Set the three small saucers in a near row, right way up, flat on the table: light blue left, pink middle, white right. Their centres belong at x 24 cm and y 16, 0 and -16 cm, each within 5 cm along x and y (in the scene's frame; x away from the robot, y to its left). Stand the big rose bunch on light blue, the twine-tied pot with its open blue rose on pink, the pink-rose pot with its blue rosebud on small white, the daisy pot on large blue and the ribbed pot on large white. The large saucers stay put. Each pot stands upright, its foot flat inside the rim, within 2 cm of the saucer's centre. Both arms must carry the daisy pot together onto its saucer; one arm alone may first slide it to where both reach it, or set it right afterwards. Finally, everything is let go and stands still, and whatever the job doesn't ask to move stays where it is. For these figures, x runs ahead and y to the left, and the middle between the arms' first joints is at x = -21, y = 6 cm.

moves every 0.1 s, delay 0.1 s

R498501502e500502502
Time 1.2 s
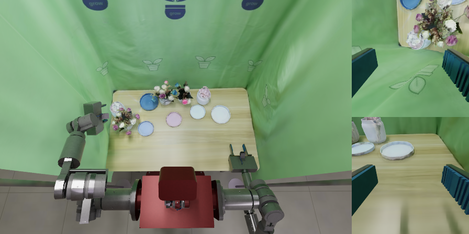C568 R596779316499537593600501501074e593743180 L404721347501583556502556417074e426626252

R492509504499499503500e500507505 L499498501
R481512511499498506500e499514511 L499498501
R470515518499497508500e499521518
R460517524498495510500e499527525
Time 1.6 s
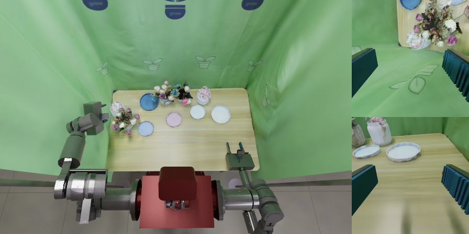C568 R590780320494536593600508503074e593748185 L404721347501583556502555417074e426626252

R450516529498493511500e499531533
R440515531498491511500e499532539
R430511534498488510500e499532547
R424509533497485509500e499531554
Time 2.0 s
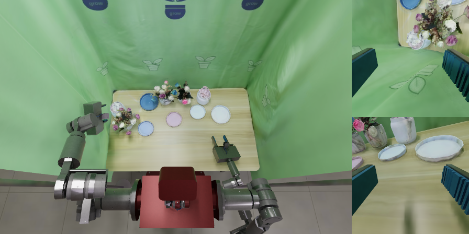C568 R570785331479535591597523513074e593760197 L404721347501583556502555417074e426626252

R421507530496484507500e498526558
R420504527496482503500e498521563
R421503523496481499500e498516568
R427504518496481497500e498509569
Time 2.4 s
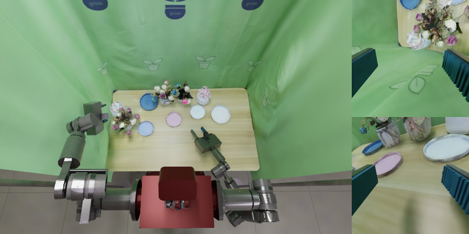C568 R530788346451537579586533538074e592772227 L404721347501583556502555417074e426626252

R436506515497482493500e498501568
R447507514497483489500e497495568
R461509513497485487500e497489564
R472508514498487486500e498483560
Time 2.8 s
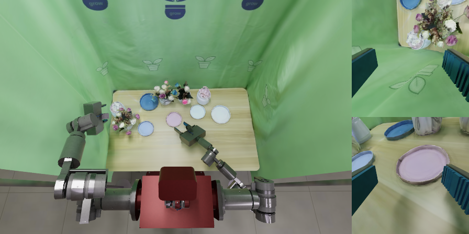C568 R504790352437547562577526558074e591771256 L404721347501583556502555417074e426626252

R484511515498490485500e498480553
R493507517499492485500e497478547
R501507518500495485500e497478540
R506506517500497487500e498479533
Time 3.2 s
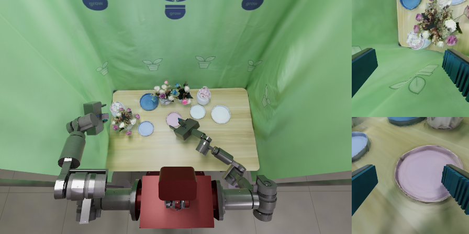C568 R498792358440560552572512568074e590764277 L404721347501583556502555417074e426626252

R508504515499498490500e499482524
R508503511499499492500e498487517
R505502506500500495500e499492509
R502503502e500498503
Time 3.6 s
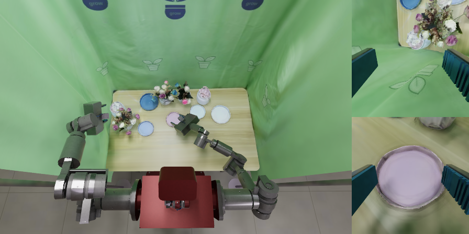C568 R500793365449570551571500571074e589756289 L404721347501583556502555417074e426626252

R501503500
R501503499
R501503499
R501503499
R501504499
R501502499
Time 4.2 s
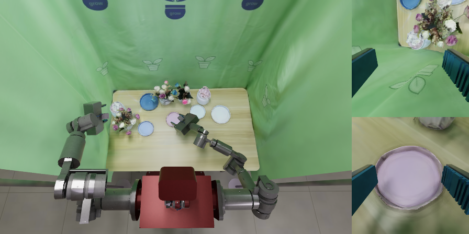C568 R500793365450570551571499571074e589755290 L404721347501583556502555417074e426626252

hold
hold
R500504500500500500460
R500508500500500500460
R501508500500500500460e509494507
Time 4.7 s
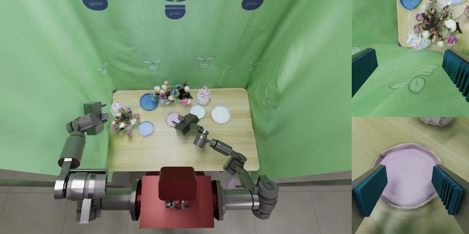C568 R501794365450570551571499570052e589755289 L404721347501583556502555417074e426626252

R501508500500499500462e512491510
R502509500500499499479
R501508500
R501508500e506494506
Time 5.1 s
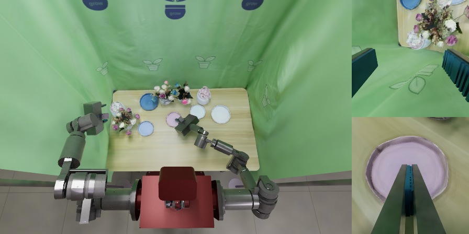C568 R501798365450571550570499571000e592754291 L404721347501583556502555417074e426626252

R501508500e508492508
R501508500
R501508500
R505505496
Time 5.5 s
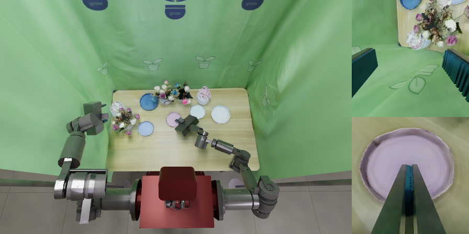C568 R501802365450570550570499571000e595752293 L404721347501583556502555417074e426626252

R509501492e515497502
R512501491e518496502
R513501492
R511501491
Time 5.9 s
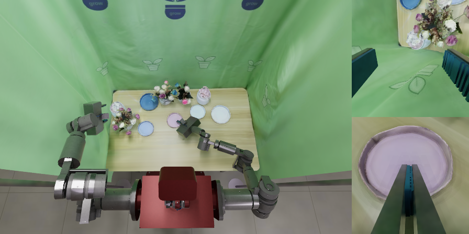C568 R503802363449570551570499571000e598751293 L404721347501583556502555417074e426626252

R511501491
R511501491
R512501491
R513501491
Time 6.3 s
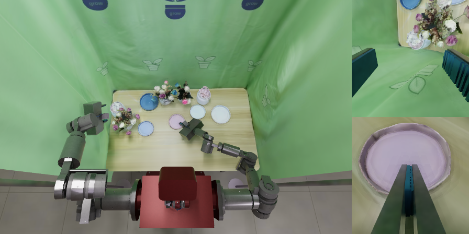C568 R508802359449570551570499571000e604753290 L404721347501583556502555417074e426626252

R512501492e514499496
R512501491e514498496
R511501491
R511501491
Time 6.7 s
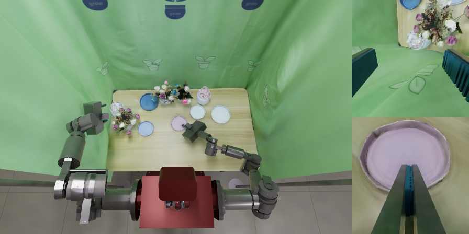C568 R513802355449570551570499571000e610753288 L404721347501583556502555417074e426626252

R511501492
R507501495
R506501495
R508501494
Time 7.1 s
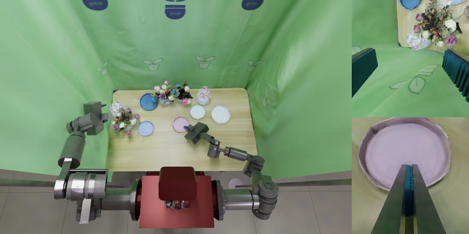C568 R517802352449570551570499571000e613754285 L404721347501583556502555417074e426626252

R508501494
R504495497
R501491499
R500488501
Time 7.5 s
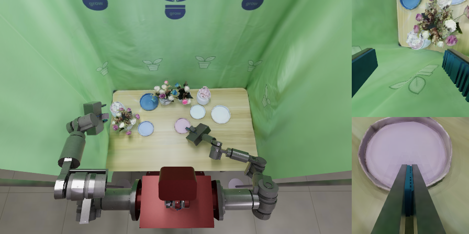C568 R519801350450570550570500571000e616754284 L404721347501583556502555417074e426626252

R499486502
R498486502
R498486501
R499492500
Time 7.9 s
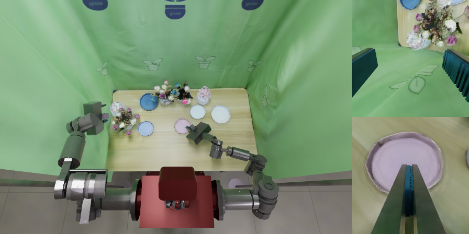C568 R519796351450571550570499571000e615752286 L404721347501583556502555417074e426626252

R500498500
hold
hold
L502502503e500500503
L507509510500498497500e498501511
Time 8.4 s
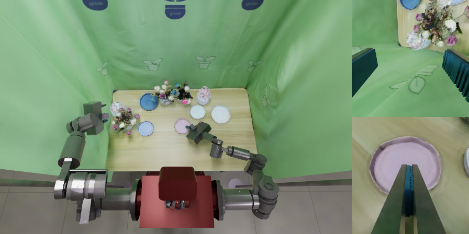C568 R519795351450571550570499571000e615751287 L405721347501583556502556417074e426627253

L515518518501496494500e497503521
L523528523501494492500e496506530
L530536527501492489500e495510538
L537544528500490486500e494515545
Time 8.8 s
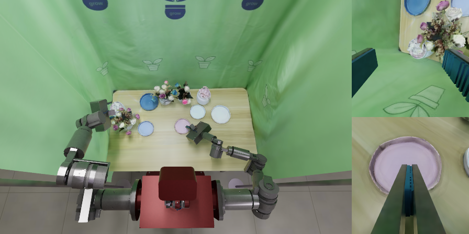C568 R519795351450571550570499571000e615751287 L410728354504582557511556418074e425628260

L542553525499487483500e493520551
L545557519499485481500e493526551
L544560512497482480500e493532551
L544563503495479479500e494538550
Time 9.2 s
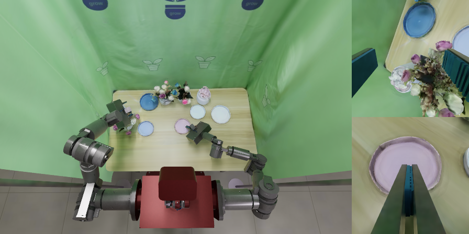C568 R519795351450571550570499571000e615751287 L430752365514580559545548425074e422638284

L540562495495478479500e494542546
L534557490494477480500e494543540
L529552485493477482500e494544534
L522547480493477485500e495542528
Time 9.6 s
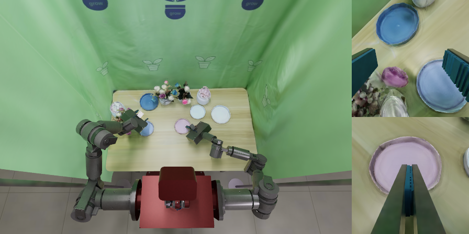C568 R519795351450571550570499571000e615751287 L445774364519579559576527440074e419653301

L516541478493479488500e496539523
L512533480494482490500e496533517
L507523484495487493500e497524511
L504513490497493496500e498514506
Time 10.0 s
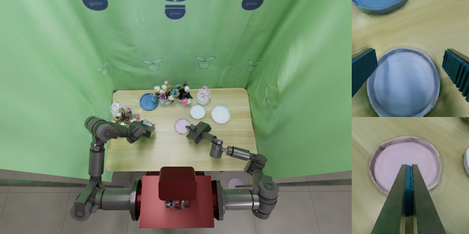C568 R519795351450571550570499571000e615751287 L453793355516581556595503469074e417670311

L502505496499497499500e500506502
hold
hold
hold
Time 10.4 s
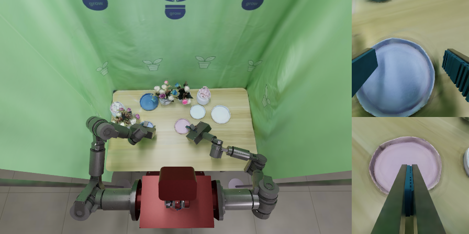C568 R519795351450571550570499571000e615751287 L454795354515582555597500474074e417673312

hold
R504498511500503500500e496500502
R518494537500512498500e486502506
R533491557498522496500e473503509
R542494559495528496500e465503511
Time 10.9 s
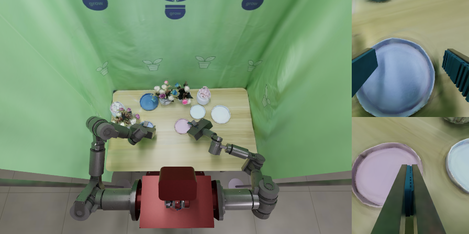C568 R525793361458572555579498561000e611752288 L454795354515582555597500474074e417673312

R544501545491528497500e463502510
R536508523489522498500e469501507
R522508509491514499500e479500504
R506503502497505500500e491500502
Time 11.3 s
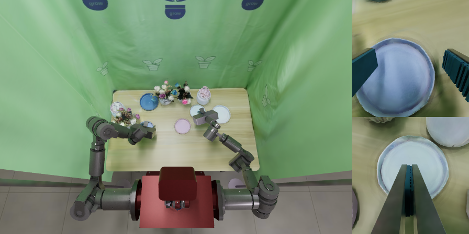C568 R542794378483581557596499529000e599753292 L454795354515582555597500474074e417673312

hold
hold
hold
hold
R501505500 L500503500500500500460
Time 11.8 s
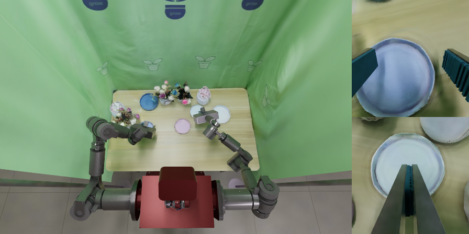C568 R543795378485582556596500526000e597753292 L454795354515582555597500474074e417673312

R501511501499501499500 L500505500500500500460
R501513501 L500507500500500500460
R500512501 L501507500500500500461e488513505
R501512500 L501507500500500500478e486514505
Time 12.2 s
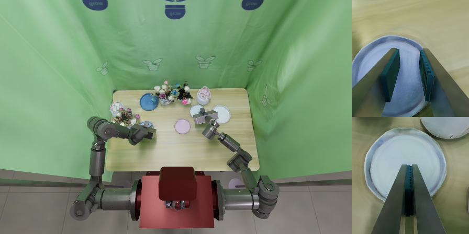C568 R543798379486582556597499525000e596753291 L454797354515582555596500473011e416676313

R501512500 L500507500
R503507495 L500507499
R505501489 L500506500
R504500492 L500504500
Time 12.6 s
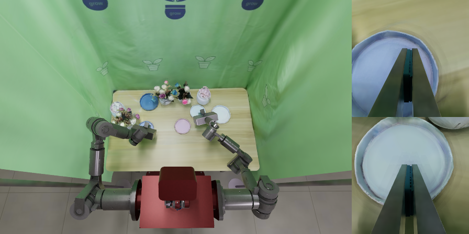C568 R544802378486582556597499526000e597755289 L454800354515582555597500474000e413680315

R504501492 L500504500e493508502
R505501489 L501506500e492511503
R505501492 L501504500
R505500492 L506501500
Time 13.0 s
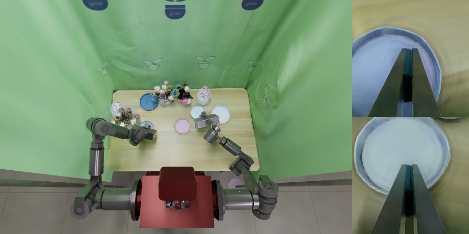C568 R546802374486582556597499526000e600757287 L454802354515582556597500474000e412683316

R506500488 L512501501
R504501492 L509500500
R504501492 L509500500
R505500489 L512500501e501507501
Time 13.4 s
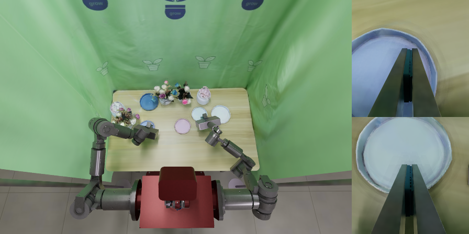C568 R547802370486582556597499526000e602758284 L458802355515582556597500474000e414684316

R504501492 L509500501e496508502
R504501492 L509501500
R506500488 L512500501
R505501492 L509500501
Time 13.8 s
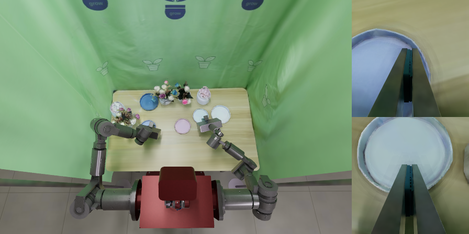C568 R549802366486582556597499526000e604760282 L462802355515582556597500474000e415686316

R505501492 L509500500
R505500489 L512500501e499509502
R504501491 L509500500e494511502
R504501492 L508500500
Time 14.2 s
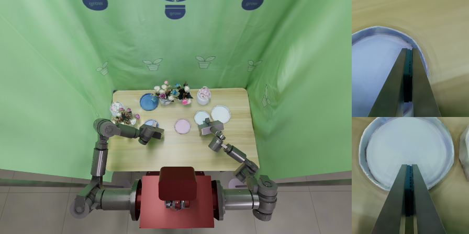C568 R551802362486582556597499526000e607761279 L467802355515582556596500473000e417688316

R506500489 L512500501
R504500492 L509500501
R504501492 L509501500e498509501
R505500489 L512500501e499511501
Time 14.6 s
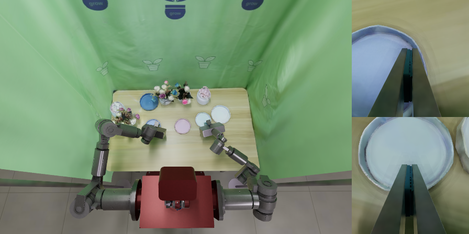C568 R553802359486582556597499526000e609762276 L471802356515582556596500474000e418690316

R504500492 L509500500
R504501492 L509500500
R506501488 L512500501
R504501492 L508500501
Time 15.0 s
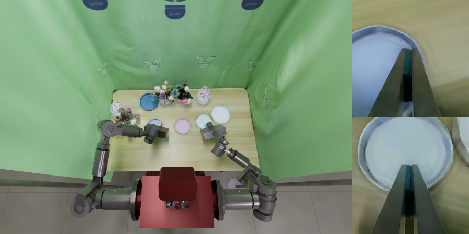C568 R555802355486582556597499526000e611763273 L475802357515582556597500474000e419693317

R505501492 L509500501e500508501
R505500489 L511500501e501510501
R504500492 L508501500
R504501492 L508501500
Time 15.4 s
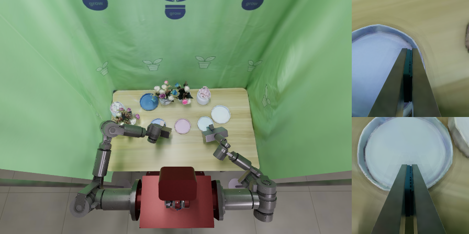C568 R557802351486582556597499526000e613764270 L479802357515582556597500474000e421695317

R504500491 L509500501
R504500491 L510500501
R503496494 L506495501
R502492497 L503491500e496497501
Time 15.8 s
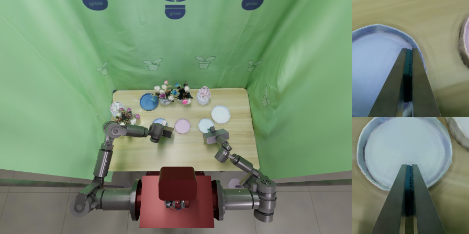C568 R558802347486582556597499526000e615764267 L482802357515582556597500474000e423696316

R500488500 L500488500e494495501
R499487502 L499487499
R499492502 L499491500
R499491501 L498491500
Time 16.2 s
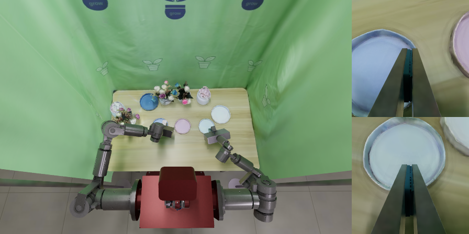C568 R559798347486582555597499525000e614763269 L483798357515582555597500474000e422694316

R499488501 L498488500
R499491502 L499491501
R499497501 L500497500
hold
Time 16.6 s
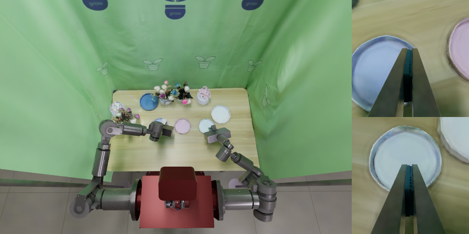C568 R558795348486582555597499525000e614763271 L482794357515582556597500474000e421691316

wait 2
R500500500500500500540 L500500500500500499540
R500500500500500500540 L499500500500500500540
R500500500500500500540 L499500500500500500540
R500500500500500500534 L500500500500500500534
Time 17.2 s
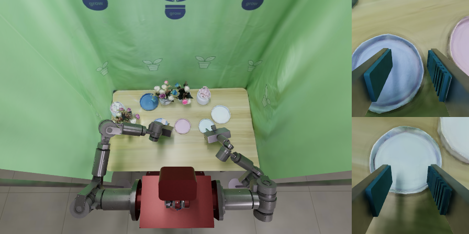C568 R558794348486582555597499525047e614763271 L482794357515582555597500474047e421691316

R500500500500500500520 L500500500500500500520
hold
hold
hold
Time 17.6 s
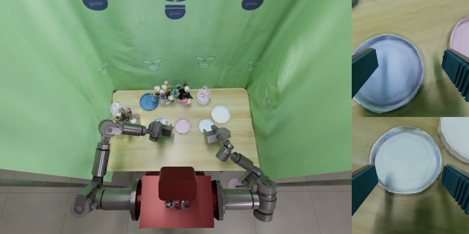C568 R558794348486582555597499525074e613763272 L482794357515582555597500474073e421691316

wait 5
R500498508502502501500e498500501
R498493529507506502500e492500506
R497486552512511503500e484499513
R496478567517513503500e477498517
R494472570520513503500e475497518
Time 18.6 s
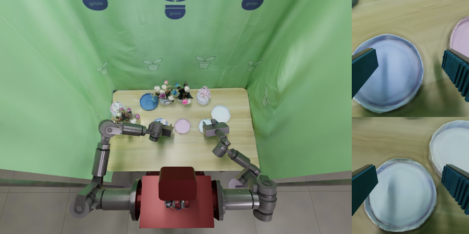C568 R558790363491574567599500513074e609762275 L482794357515582555597500474073e421691316

R491468567521510502500e474495518
R489467556519506500500e476494516
R489473542515504500500e480495513
R492484524509502499500e488497507
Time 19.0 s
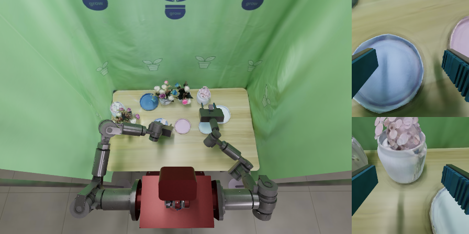C568 R554777390500552586600501500074e599761282 L482794357515582555597500474073e421691316

R496493508503500499500e495499503
R499498501
hold
hold
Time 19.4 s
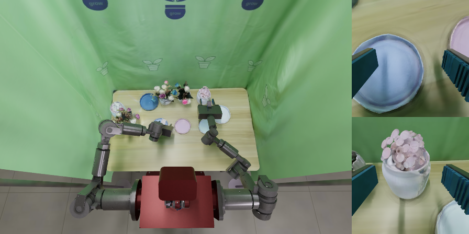C568 R553775394501547588600500499074e596759284 L482794357515582555597500474073e421691316

hold
R499501506e499498502
R497504519e495493510
R495505531e491487517
R497504537500499499500e489484520
R500502534e490485518
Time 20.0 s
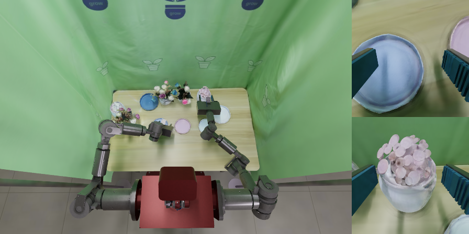C568 R552776403501547588600500499074e593756289 L482794357515582555597500474073e421691316

R500499523e493489512
R500500508e497496504
hold
hold
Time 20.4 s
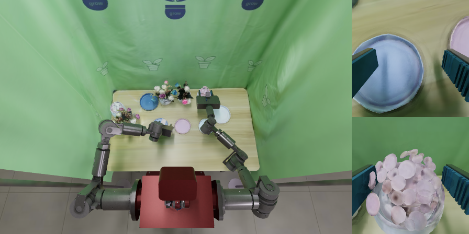C568 R552776411500547588600499500074e590752293 L482794357515582555597500474073e421691316

hold
hold
R500500500500500501460
R500500500500500501460
R500500500500500500476
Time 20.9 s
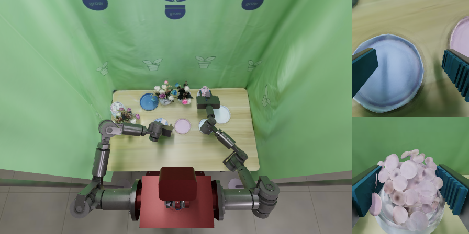C568 R551776411500547588600499500058e590752293 L482794357515582555597500474073e421691316

R500500500500500500476
R500500500500500500476
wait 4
R500488501e500497503
R500466501e501491509
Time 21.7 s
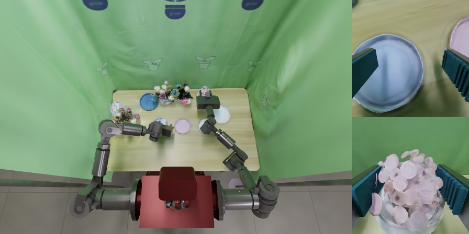C568 R551776411500547588600499500058e590752293 L482794357515582555597500474073e421691316

R500463500e502490510
R500481500e501495505
R501497500
hold
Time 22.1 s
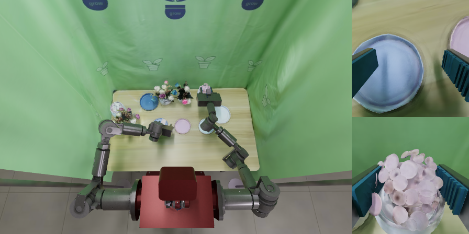C568 R551766411500548588600500500058e590749296 L482794357515582555597500474073e421691316

hold
hold
R502501494500501500490e500505495
R512504478501505499490e500517483
R529506460501510499490e500530468
